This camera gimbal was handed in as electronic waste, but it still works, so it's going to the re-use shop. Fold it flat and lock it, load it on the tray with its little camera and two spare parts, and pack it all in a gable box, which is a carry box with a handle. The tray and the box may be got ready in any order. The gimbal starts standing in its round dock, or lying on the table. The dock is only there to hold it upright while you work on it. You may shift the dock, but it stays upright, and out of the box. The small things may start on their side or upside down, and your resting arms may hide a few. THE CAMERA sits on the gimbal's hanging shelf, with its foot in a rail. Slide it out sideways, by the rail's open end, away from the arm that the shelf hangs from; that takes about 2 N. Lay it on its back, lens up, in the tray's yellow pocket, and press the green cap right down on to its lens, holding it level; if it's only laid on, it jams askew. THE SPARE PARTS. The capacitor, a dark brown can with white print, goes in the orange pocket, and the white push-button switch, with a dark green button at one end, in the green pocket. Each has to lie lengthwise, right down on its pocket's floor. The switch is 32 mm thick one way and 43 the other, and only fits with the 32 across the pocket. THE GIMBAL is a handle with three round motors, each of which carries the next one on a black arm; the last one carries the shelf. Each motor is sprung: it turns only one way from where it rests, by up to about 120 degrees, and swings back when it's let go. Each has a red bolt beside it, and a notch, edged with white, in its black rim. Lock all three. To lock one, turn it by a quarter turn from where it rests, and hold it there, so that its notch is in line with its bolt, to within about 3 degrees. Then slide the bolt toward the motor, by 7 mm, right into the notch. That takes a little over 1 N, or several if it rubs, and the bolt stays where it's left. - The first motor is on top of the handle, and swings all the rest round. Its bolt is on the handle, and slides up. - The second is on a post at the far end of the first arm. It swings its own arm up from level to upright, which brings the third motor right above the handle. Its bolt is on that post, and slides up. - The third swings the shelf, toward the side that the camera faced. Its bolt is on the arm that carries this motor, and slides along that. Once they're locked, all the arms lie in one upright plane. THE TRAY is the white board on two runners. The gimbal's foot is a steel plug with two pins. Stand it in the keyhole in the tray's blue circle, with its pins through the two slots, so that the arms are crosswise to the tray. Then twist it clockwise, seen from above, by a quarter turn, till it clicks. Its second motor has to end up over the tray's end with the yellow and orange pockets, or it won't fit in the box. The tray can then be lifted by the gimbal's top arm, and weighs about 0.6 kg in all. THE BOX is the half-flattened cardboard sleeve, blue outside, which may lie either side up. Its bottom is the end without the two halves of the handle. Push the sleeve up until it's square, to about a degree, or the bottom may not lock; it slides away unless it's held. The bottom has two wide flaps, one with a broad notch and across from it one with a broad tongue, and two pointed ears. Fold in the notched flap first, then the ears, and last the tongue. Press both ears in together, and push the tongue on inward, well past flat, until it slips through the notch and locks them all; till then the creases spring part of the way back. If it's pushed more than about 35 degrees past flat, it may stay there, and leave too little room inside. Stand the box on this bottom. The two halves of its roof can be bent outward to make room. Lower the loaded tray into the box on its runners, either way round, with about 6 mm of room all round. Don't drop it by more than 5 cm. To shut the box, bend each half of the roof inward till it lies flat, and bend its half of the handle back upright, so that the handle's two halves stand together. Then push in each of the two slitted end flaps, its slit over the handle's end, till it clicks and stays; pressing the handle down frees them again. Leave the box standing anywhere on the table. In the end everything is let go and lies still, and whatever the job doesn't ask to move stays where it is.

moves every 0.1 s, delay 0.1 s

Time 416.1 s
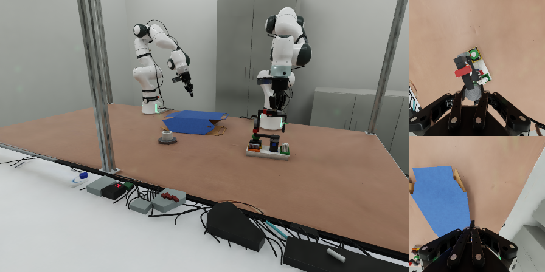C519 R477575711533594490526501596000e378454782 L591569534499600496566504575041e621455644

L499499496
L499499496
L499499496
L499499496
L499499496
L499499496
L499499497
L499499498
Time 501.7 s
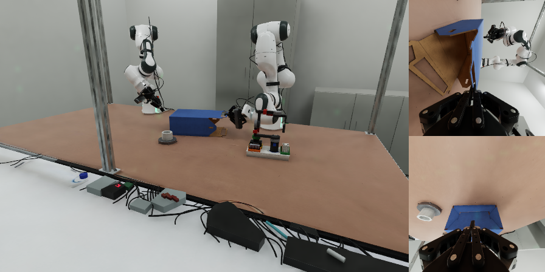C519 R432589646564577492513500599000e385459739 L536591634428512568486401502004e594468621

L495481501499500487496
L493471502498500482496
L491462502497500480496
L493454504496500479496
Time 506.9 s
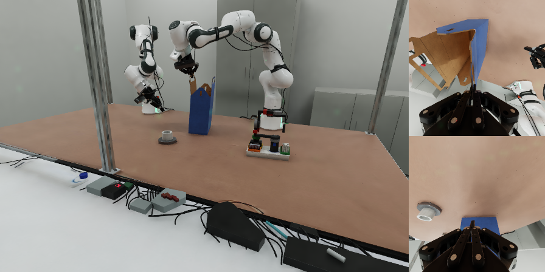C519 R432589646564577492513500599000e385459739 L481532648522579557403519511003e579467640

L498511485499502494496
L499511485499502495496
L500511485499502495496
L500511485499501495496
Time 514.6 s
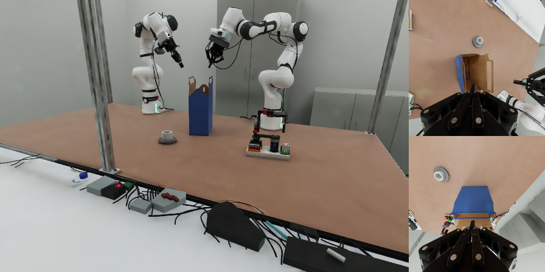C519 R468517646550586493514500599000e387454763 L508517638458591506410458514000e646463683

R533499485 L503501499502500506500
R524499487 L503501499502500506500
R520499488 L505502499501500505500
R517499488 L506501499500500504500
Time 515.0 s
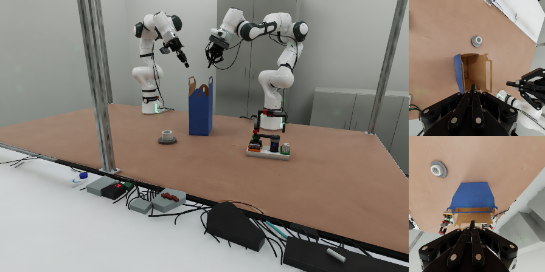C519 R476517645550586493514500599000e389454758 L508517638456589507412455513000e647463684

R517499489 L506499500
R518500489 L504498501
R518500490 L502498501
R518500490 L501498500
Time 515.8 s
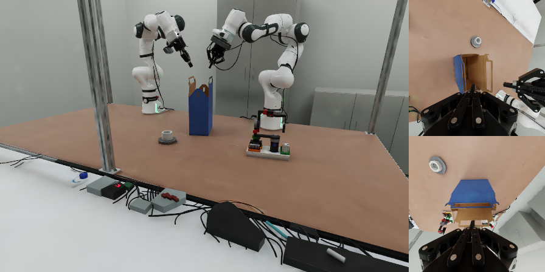C519 R481516644550586494514499599000e390455755 L509518637454588506413453513000e649464685

R508501491
R508501492
R508500492
R508500492
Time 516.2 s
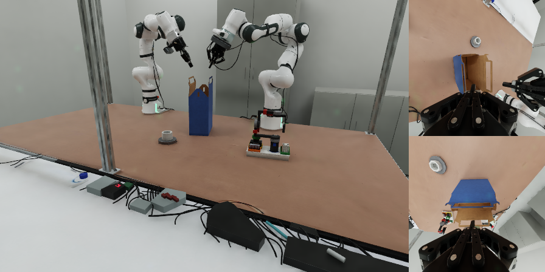C519 R481516644550586494514499599000e390455754 L509517637453588507413453514000e649464685

R508501492
R508501493
R508501493
R508501493
R507501493
R507501492
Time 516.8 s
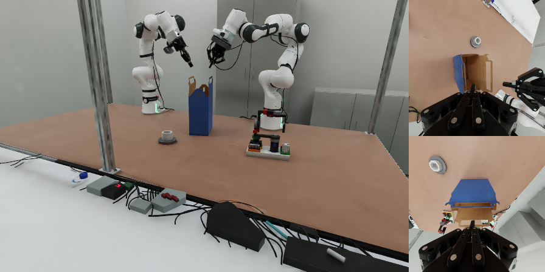C519 R482516643550586493514500599000e390455754 L509517637453588507413453514000e649464685

R507501493
R505501494
R505501494
R504500495
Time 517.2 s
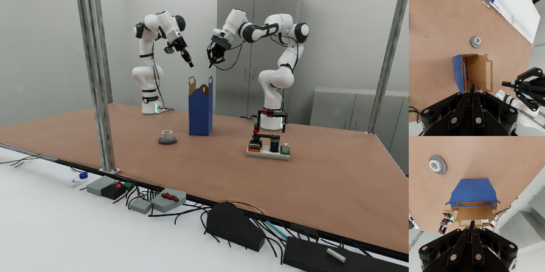C519 R482516643550586493514500599000e390455753 L509517637453588507413453514000e649464685

R504500495
R504500495
R504500495
R504501495
R504501496
R503501497
R501500497
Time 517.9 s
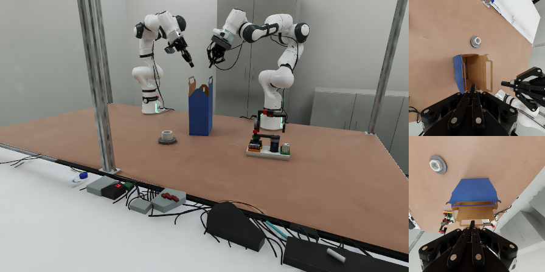C519 R483517642550586493515500599000e390455753 L509517637453588507413453514000e649464685

R500500498
R500500498
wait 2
R502508499 L497508503
R505515500500499500500 L494515505500499499500
R507523500 L491522506
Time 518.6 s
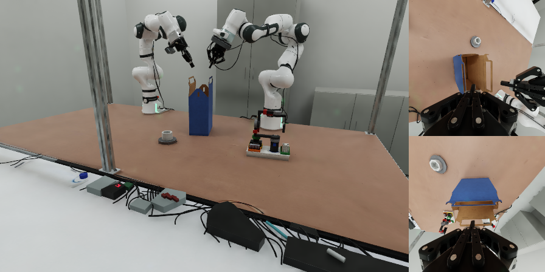C519 R484517642550586493515500599000e391456752 L509518637453588507413453513000e649464685

R508528501 L489527507500498499500
R506529502 L489527505
R504528503 L489527504
R502526504 L489526503
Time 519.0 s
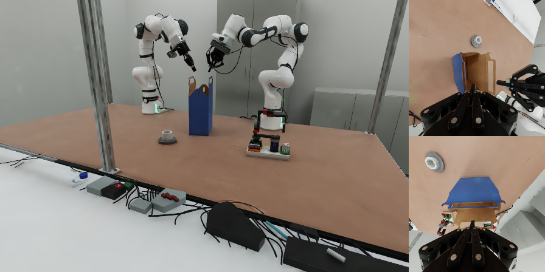C519 R487523641550586493515499599000e392456749 L508523639453588505413453513000e649465686

R501525504 L489525502
R500525504 L489525502
R500525504 L489526502
R494519505 L496520501
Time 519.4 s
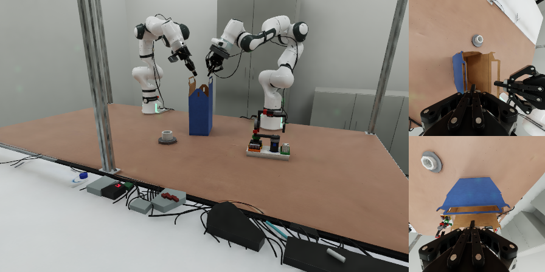C519 R488531641550587493516499599000e393457747 L507531639453588505413453512000e648464685

R488513506 L502514501
R483508507 L508508500
R479505507 L511504499
R475503508 L515502499
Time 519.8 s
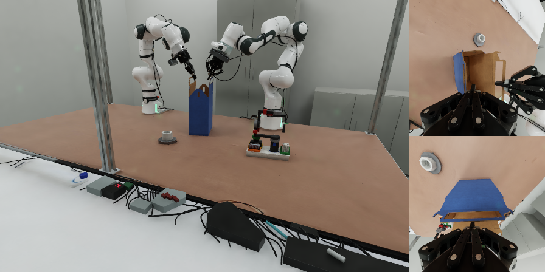C519 R487535641549587493515499599000e393457747 L508535639454589505412454512000e647463684

R473502510 L519500499
R472501513 L521500501
R472500515 L522500502
R472501517 L522502503
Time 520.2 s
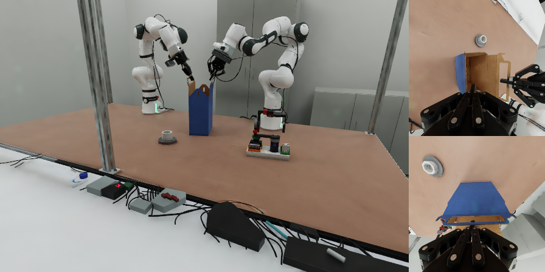C519 R482537640549587493515499599000e392457747 L511536637453588505412453511000e649465685

R473502517 L521503503
R474503517 L520503504
R476503516 L518503504
R478503515 L516502504
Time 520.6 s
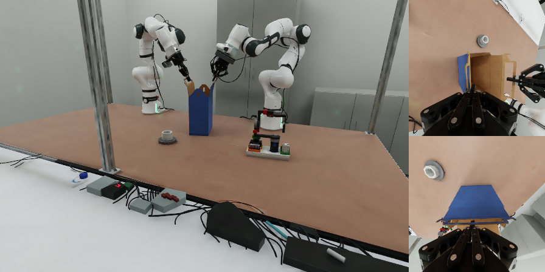C519 R477539641549587493515499599000e391456750 L515537637453588505413453511000e653467687

R482501514 L512501505
R483500514 L511501505
R483500514 L511501505
R482500514 L512501504
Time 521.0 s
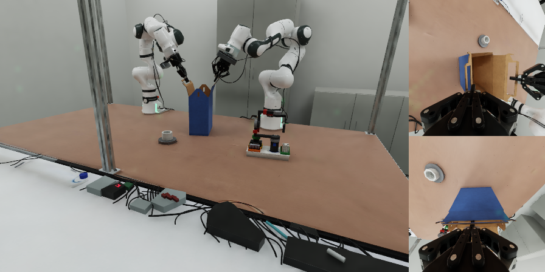C519 R475540641548587494515499599000e390456751 L517538636453588504413453511000e655468688

R482500513 L512501504
R485499513 L511500505
R487497513 L509499505e506507508
R490496512 L507498506e505506507
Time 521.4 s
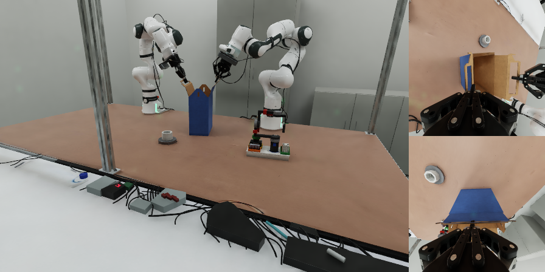C519 R473541641548587494515499599000e390455751 L519539636453588505413453511000e656469688

R490496512 L506498505
R490496512 L506498504
R490496512 L506499503
R490496512 L506499503
R490496512 L506499503
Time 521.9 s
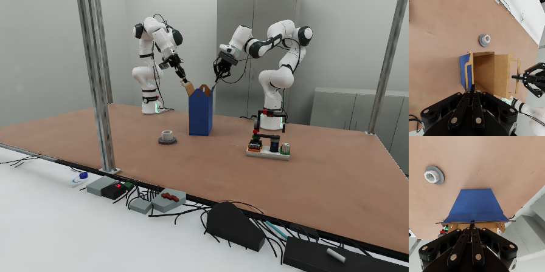C519 R472541642549587494514499599000e390455752 L519539637453588505413452512000e656469688

R491497511 L506499503
R493498509 L506498503
R497499506 L505498502
R500500503 L503498501
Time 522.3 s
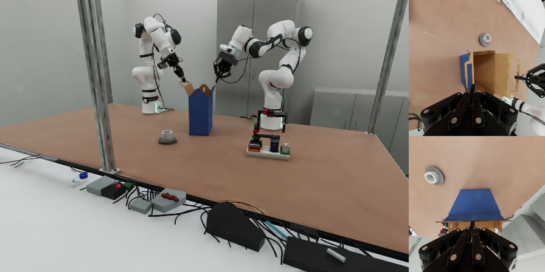C519 R470540644550586493514500599000e389455755 L520539637453588506413453512000e657470689

L503499500
L502500499
L502500499
hold
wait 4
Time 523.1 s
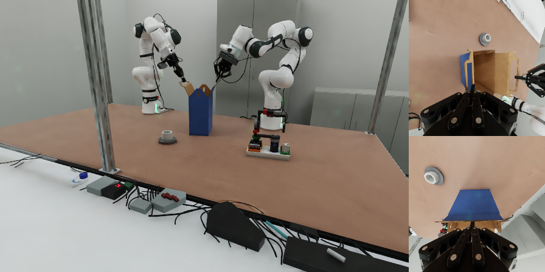C519 R470540645550586493514500599000e389454756 L520539638453588506413453512000e657470689

hold
hold
hold
hold
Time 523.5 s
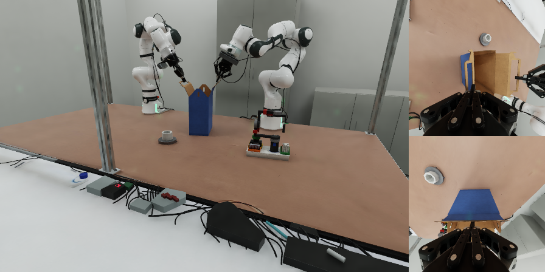C519 R470540645550586493514500599000e389454756 L521539637454588506412453512000e657471690

hold
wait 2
R501489499 L499477501
R502477499 L498454501
R501470500 L511447498500500496540
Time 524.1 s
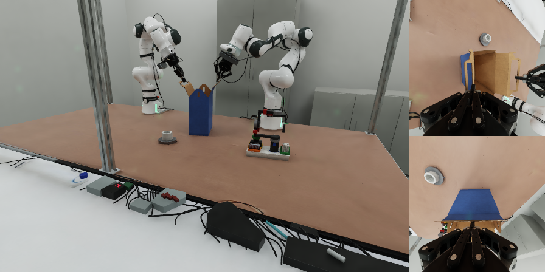C519 R470539644550586493514500599000e389454756 L521537638454588506412453512000e657471691

R499466502 L524450494499499492540
R496468504 L534462488497498489540
R489474506501500500500 L540475481496497485537
R482478507501500498500 L543485476496496483525
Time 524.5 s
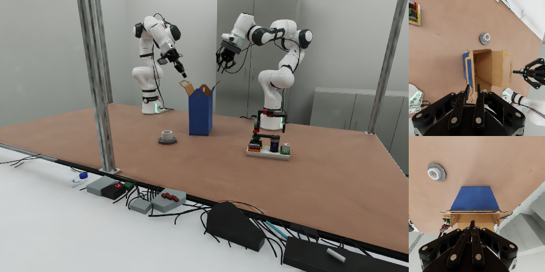C519 R471532643552585492513501599000e388454757 L527523639459591508410459515030e658473694

R478482507501500496500 L542491472496496482514
R473485508500500493500 L536496463496494482500
R468489510500500492500 L530500455497493483500
R465493513500500492500 L525503450497492484500
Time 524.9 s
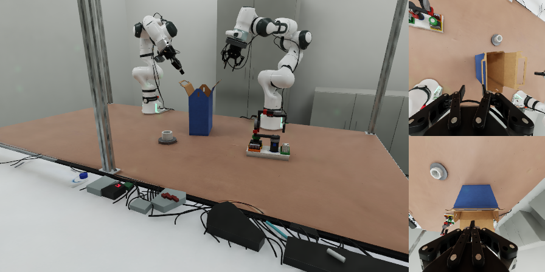C519 R466527643556582492514501599000e387454760 L540521634474596504405473515050e657474696

R464494516500500492500 L519506446499488487500
R465493517499500492500 L515509443500485490500
R466493517499500492500 L513510443501482492500
R467492517499499492500 L514510442501480493500
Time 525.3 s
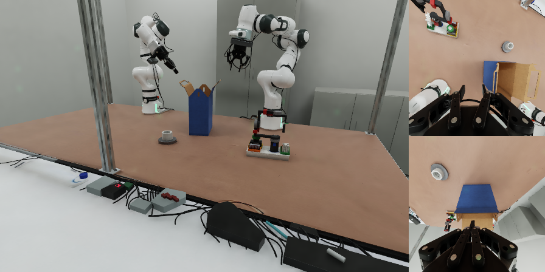C519 R457526643563577491514501599000e385453764 L548522622482598502402482506050e652471697

R467492517500499492500 L513510441501479494500
R468492516500499491500 L512509440500479494500
R468492516500500491500 L512510439500479495500
R469492515499500491500 L512510438500479495500
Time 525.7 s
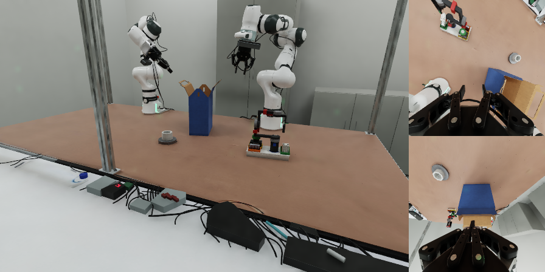C519 R448525645570571490514501599000e383453768 L554525610485599502402485487050e646468696

R470492516499499491500 L512511438500480495500e468477474
R479493515500499493500 L512511437500480494500e468477472
R488494513501499496500 L513512436499479494500
R496495512 L513512437499479494500
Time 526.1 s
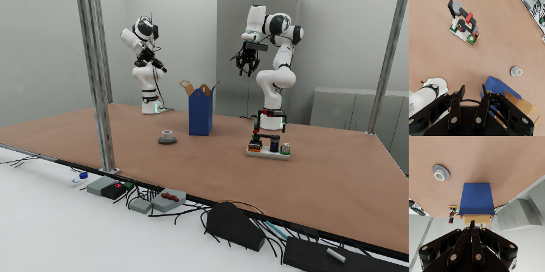C519 R439524646575565489514501599000e381453771 L559528597486599501406487469050e639465694

R500495511 L513513437500479494500
R501495510 L514513437500480494500
R501495510 L515513436500480494500
R500495510 L515513436500480494500
